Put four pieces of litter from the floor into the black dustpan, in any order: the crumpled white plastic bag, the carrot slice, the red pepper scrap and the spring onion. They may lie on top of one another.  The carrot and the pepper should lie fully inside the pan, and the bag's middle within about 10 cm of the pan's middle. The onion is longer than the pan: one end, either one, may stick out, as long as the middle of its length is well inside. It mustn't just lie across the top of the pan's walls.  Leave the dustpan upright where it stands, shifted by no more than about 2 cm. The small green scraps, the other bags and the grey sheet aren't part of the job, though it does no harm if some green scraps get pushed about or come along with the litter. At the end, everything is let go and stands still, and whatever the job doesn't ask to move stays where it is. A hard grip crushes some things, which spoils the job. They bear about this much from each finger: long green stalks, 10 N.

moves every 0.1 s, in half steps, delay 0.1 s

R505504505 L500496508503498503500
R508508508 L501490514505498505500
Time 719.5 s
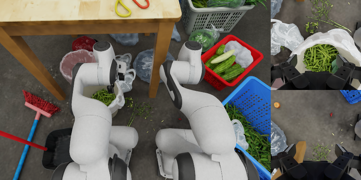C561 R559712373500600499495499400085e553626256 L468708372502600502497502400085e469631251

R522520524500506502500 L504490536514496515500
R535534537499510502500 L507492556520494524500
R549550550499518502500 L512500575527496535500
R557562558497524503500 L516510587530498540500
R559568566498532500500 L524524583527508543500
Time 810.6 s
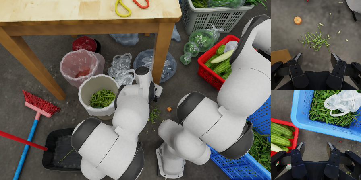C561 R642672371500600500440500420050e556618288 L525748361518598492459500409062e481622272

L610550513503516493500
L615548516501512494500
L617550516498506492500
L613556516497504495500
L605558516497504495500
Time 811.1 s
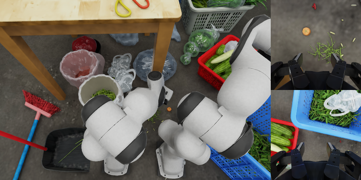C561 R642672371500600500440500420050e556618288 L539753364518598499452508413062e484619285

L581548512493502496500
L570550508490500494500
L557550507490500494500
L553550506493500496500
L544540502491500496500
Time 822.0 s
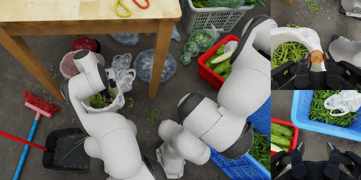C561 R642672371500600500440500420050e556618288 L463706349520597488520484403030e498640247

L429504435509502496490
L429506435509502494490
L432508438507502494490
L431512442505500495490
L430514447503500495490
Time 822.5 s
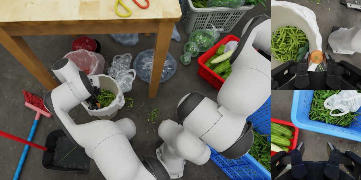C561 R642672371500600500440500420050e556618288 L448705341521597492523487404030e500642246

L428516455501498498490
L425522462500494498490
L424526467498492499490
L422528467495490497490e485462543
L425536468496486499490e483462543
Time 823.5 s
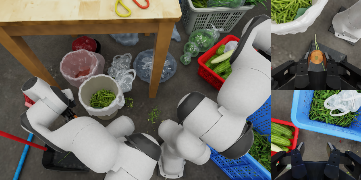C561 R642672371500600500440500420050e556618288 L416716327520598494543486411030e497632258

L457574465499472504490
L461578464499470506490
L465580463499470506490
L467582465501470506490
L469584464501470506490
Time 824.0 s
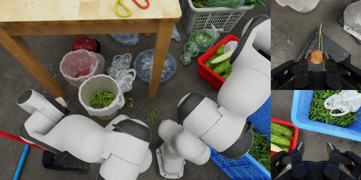C561 R642672371500600500440500420050e556618288 L402730320515599496562488423030e491626267

L471584466501472506490
L474586467503472505490
L474588469503472505490
L476588469503472505490
L479592472503476505490
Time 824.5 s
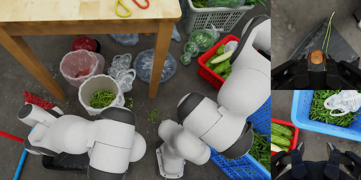C561 R642672371500600500440500420050e556618288 L394745314510600500576493436030e482621275

L484594475503478503490
L487596478503480503490
L494600485502482501490
L501596494504486499490
L504588501503492497490
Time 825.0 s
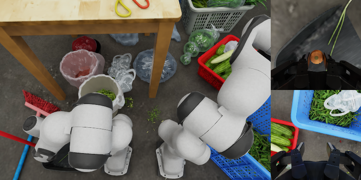C561 R642672371500600500440500420050e556618288 L388761308504600502585497447030e467619285

L507574504
L507562504
L507550504
L505538505
L505528505
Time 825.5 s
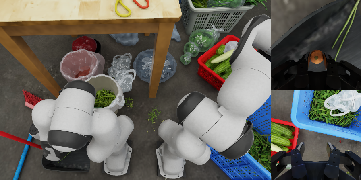C561 R642672371500600500440500420050e556618288 L388774308505600503587497451030e452620297

L506522507
L506520509
L509520510
L509520512
L510520514
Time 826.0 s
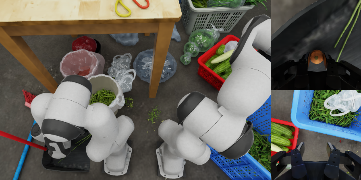C561 R642672371500600500440500420050e556618288 L387778307505600502587497451030e447621304

L510514514
L509508512
L509502510
L509498510
L511498512506502499520
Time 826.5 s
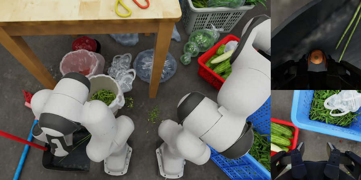C561 R642672371500600500440500420050e556618288 L387781307505600501587496450030e444623308

L511498512506502499520
L511498510506502499520
L510498508504502499513
L509496504504500499505
L509496502
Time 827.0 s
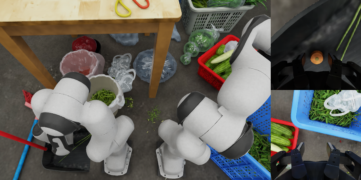C561 R642672371500600500440500420050e556618288 L387781308505600502586497449050e444623308

L509496502
L507496504
L505496505
L503496505
L503498503
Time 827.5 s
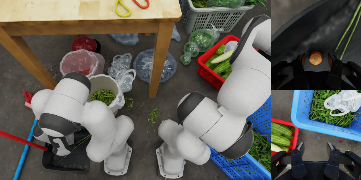C561 R642672371500600500440500420050e556618288 L388781308505600503586497450050e445623307

hold
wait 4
L498498499
L498496499
L498484499
L498472499
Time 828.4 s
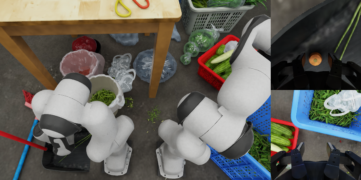C561 R642672371500600500440500420050e556618288 L389780309506600504586497449050e446622306

L500456500
L503444505500498500500
L514418515500504500500
L524394523500510498500
L536368532500518498500
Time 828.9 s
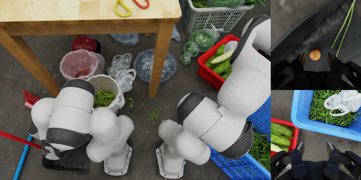C561 R642672371500600500440500420050e556618288 L389773309508600502584494445050e454620296

L547350540501524498500
L554342547500530498500
L561342549499534496500
L564346546497538497500
L564352544497540497500
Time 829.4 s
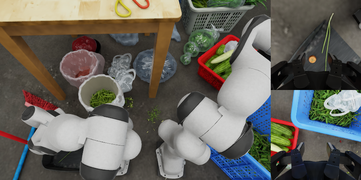C561 R642672371500600500440500420050e556618288 L398747317514599501571490430050e480621275

L569358547499546494500
L572364551501548494500
L578376553504546491500e523548416
L582388551504544491500e507544424
L585408546506542490500
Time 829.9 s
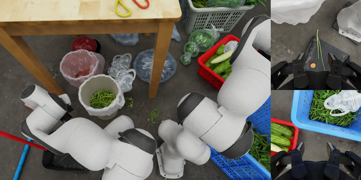C561 R642672371500600500440500420050e556618288 L412722325519598496548487413050e495630260

L586422541506538492500
L585442537507532494500
L584456536505528497500
L584464534505524497500
L561476525504516499500
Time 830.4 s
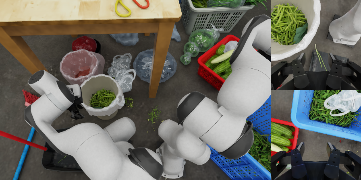C561 R642672371500600500440500420050e556618288 L428710332523597495528489405050e496637250

L563486524502512500500
L570492525500510500500
L583496530498508500500
L590498534495506503500
L593500536493500506500
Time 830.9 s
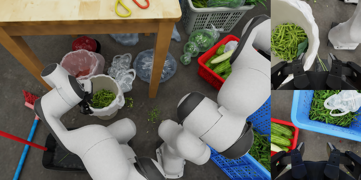C561 R642672371500600500440500420050e556618288 L443706338524597495515491402050e497642245

L593502536491498506500
L593506536489496507500
L590508534489494507500
L588510535487492507500
L589514537487492507492
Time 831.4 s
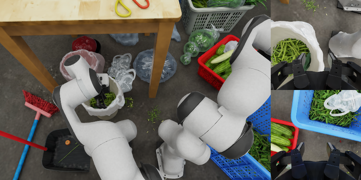C561 R642672371500600500440500420050e556618288 L460705345522597490513487402050e496643243

L587518539487492507492
L586522541487492505495
L582528544489494505500
L583532548489494505500
L583534548489496505500
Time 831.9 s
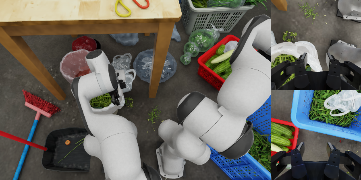C561 R642672371500600500440500420050e556618288 L477709350520597485514482403042e493641244

L583542546490498502500
L580548545492500502500
L580552543494502499500
L576560535496506499500
L575568530497508497500
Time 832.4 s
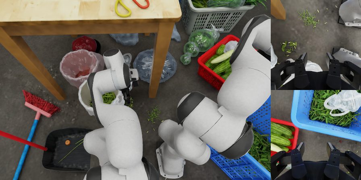C561 R642672371500600500440500420050e556618288 L492716356519596481511479403042e490635250

L574574526499510496500
L572578518501512494500
L573580514503514493500
L572580510504518491500
L576578507506520490500
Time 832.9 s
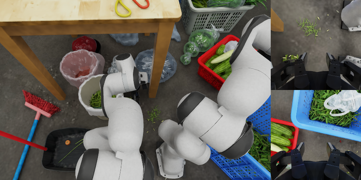C561 R642672371500600500440500420050e556618288 L505728359521596480501479402042e486629257

L577576504508522490500
L579574502508522492500
L584570499508524492500
L587564496506524492500
L591560495506524492500
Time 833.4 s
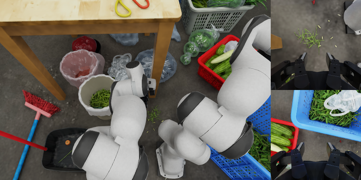C561 R642672371500600500440500420050e556618288 L519740358524595482487485402042e483625265

L595554494507524494500
L599550493507522494500
L605544494507522494500
L610540495507522494500
L612536496505522495500
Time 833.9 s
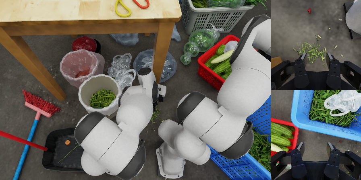C561 R642672371500600500440500420050e556618288 L534749356524596484472491404042e482621275

L614536496505522495500
L616536493503520493500
L617540491503518493500
L615540491503518493500
L613546490503518495500
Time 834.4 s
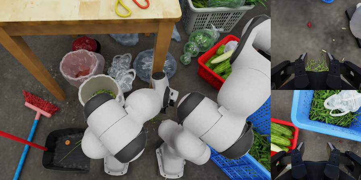C561 R642672371500600500440500420050e556618288 L551754353524596485459496409042e485619289

L610550488501516498500
L604550490500512498500
L588542491499506496500
L574544493497502497500
L562544492
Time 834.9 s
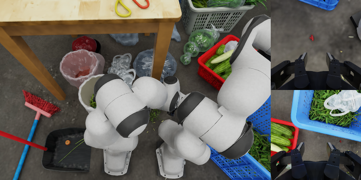C561 R642672371500600500440500420050e556618288 L565760351523596485449499414042e488620306

L553544491498500499500
L548540493
L542536494
L538532497
L534530498
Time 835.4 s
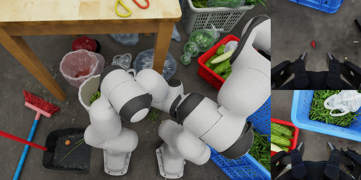C561 R642672371500600500440500420050e556618288 L571766350523596484447499415042e490623317

L534528498500498498500
L533528498
L533526498
L529520499
L525516500
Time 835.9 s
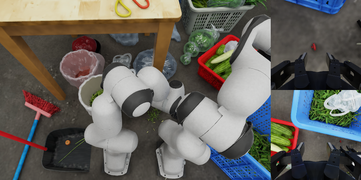C561 R642672371500600500440500420050e556618288 L573769349523596484446499416042e492624322

L521514501
L519512504
L519512502
L518510500
L514508499
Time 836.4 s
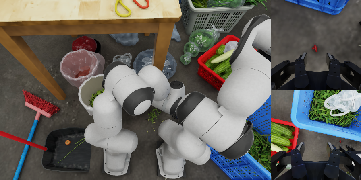C561 R642672371500600500440500420050e556618288 L574770349524596484446499416042e493625324

L506506501
hold
hold
L498496500
L498496500
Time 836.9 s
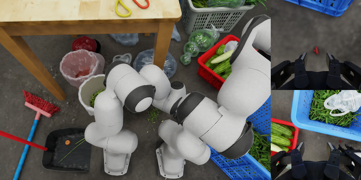C561 R642672371500600500440500420050e556618288 L576771349524596484448499415042e494627326

L498496500
L498496500
L498496500
L498496499
L498496499
L498496499
L498496499
L498496499
L498498499
L497498497
L495500497
L495502497
L495502497
L495502497
L496502499
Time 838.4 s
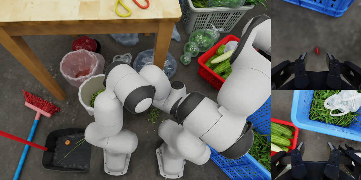C561 R642672371500600500440500420050e556618288 L576770349524596484447499415042e494626325

hold
hold
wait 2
L502506500500496500487
L505512497500492502487
L513530493500484502490
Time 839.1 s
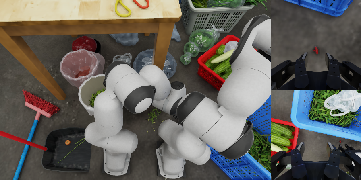C561 R642672371500600500440500420050e556618288 L576771349524596484448499415034e494626326

L519542492502482501500
L520544491502484501500
L521548493500486500500
L519548495500490500500
L521546501500492498500
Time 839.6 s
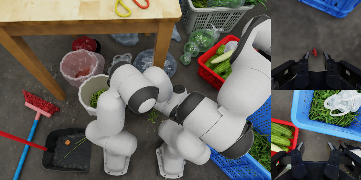C561 R642672371500600500440500420050e556618288 L577775347523596487456498410029e497628326

L519538504500494498500
L521534503
L524532505
L526532506
L524530507501498496491
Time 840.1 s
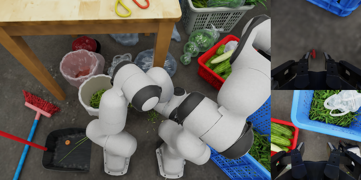C561 R642672371500600500440500420050e556618288 L577778346522597487458498409029e500630329

L522528507501498496491
L520526506501498496495
L518524506
L518524506
L518524506
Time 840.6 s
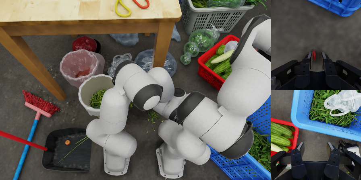C561 R642672371500600500440500420050e556618288 L578780346523597488458498409020e501631330

L518522506
L518520506
L518520508
L518518508
L516518507
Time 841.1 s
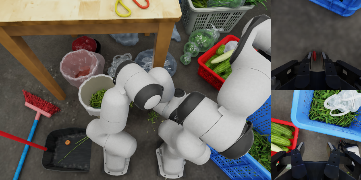C561 R642672371500600500440500420050e556618288 L578781346523596488459499409020e502632331

L511514504
L506508501
L502504500
L501504498
L501504498498500500480
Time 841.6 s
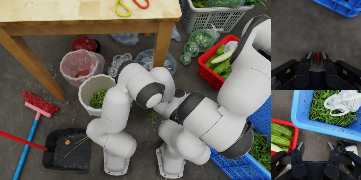C561 R642672371500600500440500420050e556618288 L580783347524596488459499409020e503634333

L501504498498500500480
L499504496498500500483
L497504497499502502487
L497504497499502502488
L497504497499500502488
